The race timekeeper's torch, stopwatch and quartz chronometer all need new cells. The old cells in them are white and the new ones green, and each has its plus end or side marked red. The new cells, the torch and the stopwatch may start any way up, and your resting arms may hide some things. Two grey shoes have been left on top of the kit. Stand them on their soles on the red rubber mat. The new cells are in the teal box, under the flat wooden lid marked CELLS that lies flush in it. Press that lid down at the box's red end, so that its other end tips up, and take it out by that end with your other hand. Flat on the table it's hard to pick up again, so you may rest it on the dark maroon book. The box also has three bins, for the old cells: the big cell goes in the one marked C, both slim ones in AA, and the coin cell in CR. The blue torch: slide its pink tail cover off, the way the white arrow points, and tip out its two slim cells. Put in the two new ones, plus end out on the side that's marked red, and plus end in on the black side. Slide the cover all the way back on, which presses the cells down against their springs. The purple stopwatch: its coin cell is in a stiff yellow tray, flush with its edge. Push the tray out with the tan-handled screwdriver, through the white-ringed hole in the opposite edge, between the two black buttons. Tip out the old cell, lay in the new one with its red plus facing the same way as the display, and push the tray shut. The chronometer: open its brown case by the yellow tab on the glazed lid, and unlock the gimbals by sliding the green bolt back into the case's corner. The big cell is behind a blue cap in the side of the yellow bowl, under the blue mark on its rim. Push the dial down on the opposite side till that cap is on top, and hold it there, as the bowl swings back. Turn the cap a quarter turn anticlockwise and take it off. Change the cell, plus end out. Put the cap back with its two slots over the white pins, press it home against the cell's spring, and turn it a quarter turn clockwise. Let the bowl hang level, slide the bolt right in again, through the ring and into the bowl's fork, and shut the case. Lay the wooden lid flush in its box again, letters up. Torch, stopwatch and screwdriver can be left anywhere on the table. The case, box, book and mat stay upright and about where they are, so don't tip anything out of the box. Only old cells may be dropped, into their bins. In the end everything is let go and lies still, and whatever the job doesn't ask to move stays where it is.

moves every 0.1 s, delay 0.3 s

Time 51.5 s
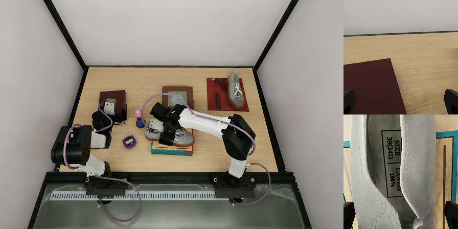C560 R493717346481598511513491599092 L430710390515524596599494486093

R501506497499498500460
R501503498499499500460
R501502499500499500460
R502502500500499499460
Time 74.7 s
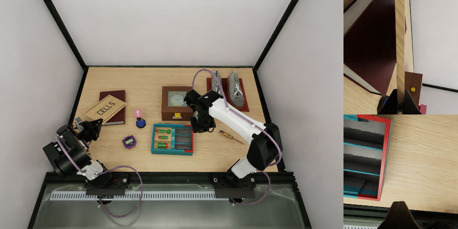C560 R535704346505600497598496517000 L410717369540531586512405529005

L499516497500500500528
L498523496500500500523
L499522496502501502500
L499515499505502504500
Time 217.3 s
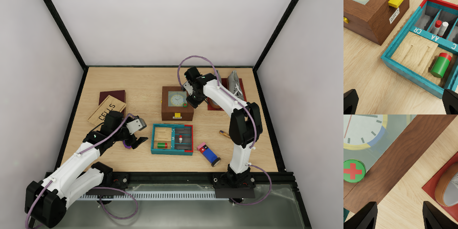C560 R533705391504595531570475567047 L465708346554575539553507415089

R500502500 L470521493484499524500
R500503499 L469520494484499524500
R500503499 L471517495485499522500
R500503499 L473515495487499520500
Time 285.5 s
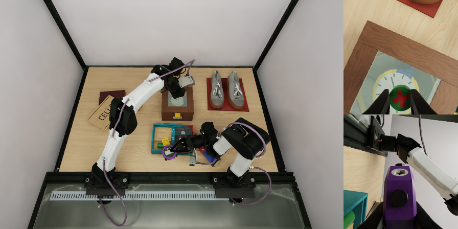C560 R501708322405505469499401486024 L515700398540588524541506409023

L491496452500532502490
L491492449501533501490
L491493446500534502490
L490497445499534502490
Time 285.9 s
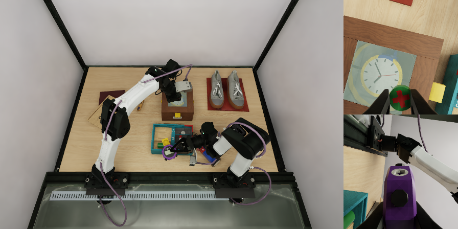C560 R501708322405505469499401486024 L511699388542589516522507403023

L491501444499535503490
L490504442498535504490
L488503442498535504490
L488502442497535503490
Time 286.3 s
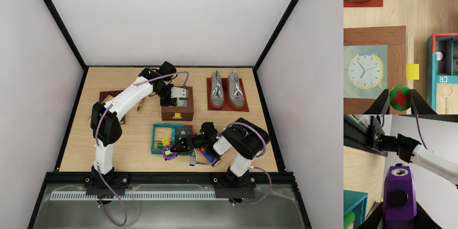C560 R501708322405505469499401486024 L506694376544589508495512401023

L487503441497534503490
L486504441497534504490
L486505440496534504490
L485505441496534504490
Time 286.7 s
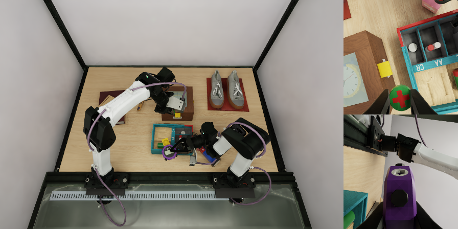C560 R501708322405505469499401486024 L503693363543590498467514407023

L484507443496533504490
L487508455495526504490
L488508460495523504490
L490509464494521504490
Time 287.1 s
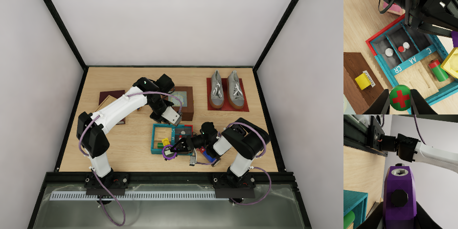C560 R501708322405505469499401486024 L499692348538592489441515420023

L489511463494520505490
L490509466494517504490
L491510471494514504490
L492512476494511504490
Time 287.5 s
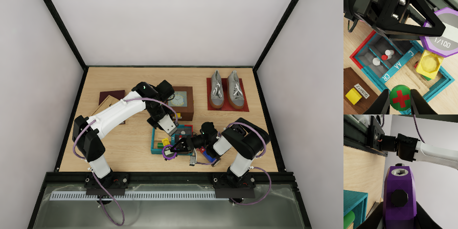C560 R501708322405505469499401486024 L497693340534593483426515434023

L493514479494510504490
L493516480494509504490
L494515482494508504490
L495513483495508503490
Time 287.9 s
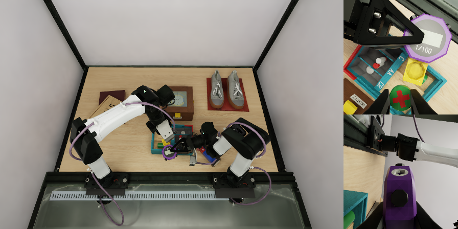C560 R501708322405505469499401486024 L495694336532593481422515440023

L497511485496507502490
L498509487496506502490
L499507489496505502490
L499506491496504502490
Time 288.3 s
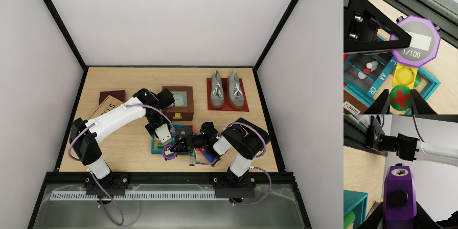C560 R501708322405505469499401486024 L494696333529593478419512443023

L499507491495504502490
L499507491495504502490
L499507491495504502490
L499507491495504502490
L499506492495503502490
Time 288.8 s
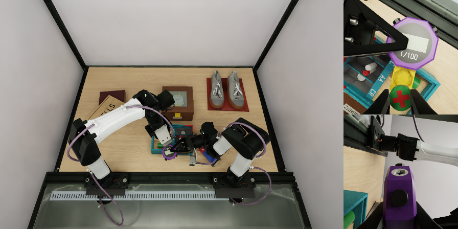C560 R501708322405505469499401486024 L494696333530593479418513444023

L499506494496501502490
L498505496496500503490
L498504497497500502490
L499502499
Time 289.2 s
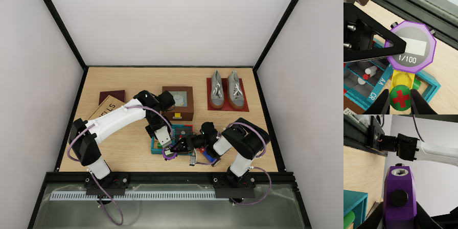C560 R501708322405505469499401486024 L494697331529593476416513447023

hold
hold
hold
hold
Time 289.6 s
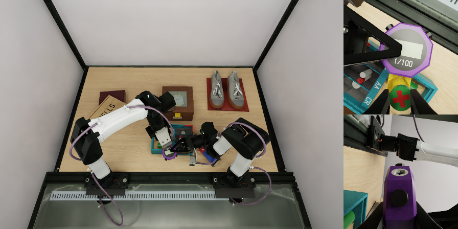C560 R501708322405505469499401486024 L494698330528592473416510446023

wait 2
L501502501
L502505501
L502508501
L503511502
L504512502
L505511504501499499490
L505508504
L505506503
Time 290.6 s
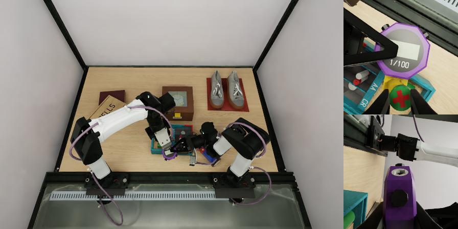C560 R501708322405505469499401486024 L493700330526592472416508446023

L504504503
L504503503
L504503502
L503503502
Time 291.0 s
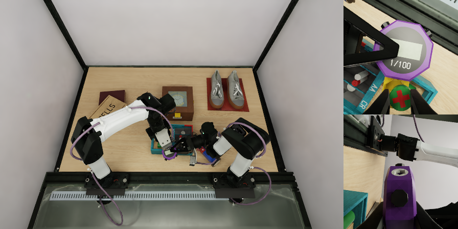C560 R501708322405505469499401486024 L494702330527592472416508446023

L503503502
L502502501
hold
hold
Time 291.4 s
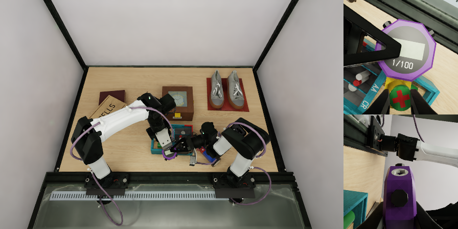C560 R501708322405505469499401486024 L494702331527592473416509446023

hold
hold
hold
L500502500
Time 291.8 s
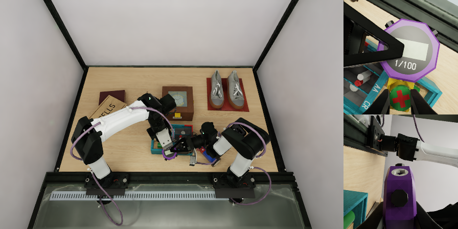C560 R501708322405505469499401486024 L495702331528592473416510446023

L500503500
L501504500
L501505501
L501503501
L501502501
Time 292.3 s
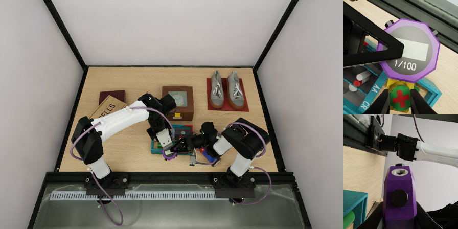C560 R501708322405505469499401486024 L495703331527592473416509446023

hold
hold
hold
hold
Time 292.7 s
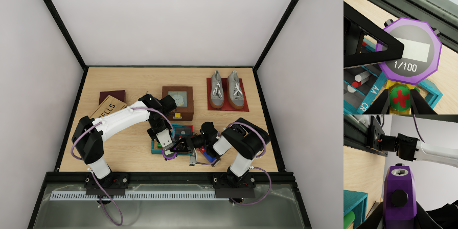C560 R501708322405505469499401486024 L495704331527592473416509446023

hold
hold
L500500500500500500514
L500500500500500500510
L500500500500500500509
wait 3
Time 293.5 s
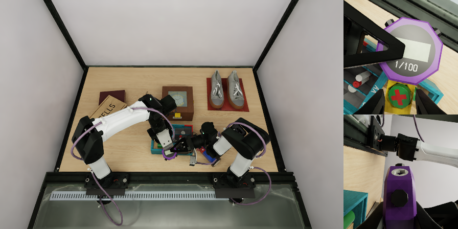C560 R501708322405505469499401486024 L495704331528592473417509446033

hold
L498492502498499501500
L497483504496498502500
L495485514490495504500
L494486521486493504500
L491491518487494504500
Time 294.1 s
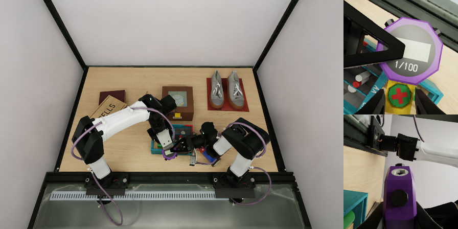C560 R501708322405505469499401486024 L495704331526592472416508446033

L488497514486495504500
L490495508488497503500
L493494509489497501500
L493494509491498501500
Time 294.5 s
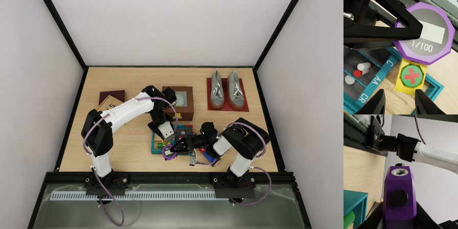C560 R501708322405505469499401486024 L494704338524590464421497439033

L495496505493499500468
L497496501496500499468
L498497500497501498483
L498499501
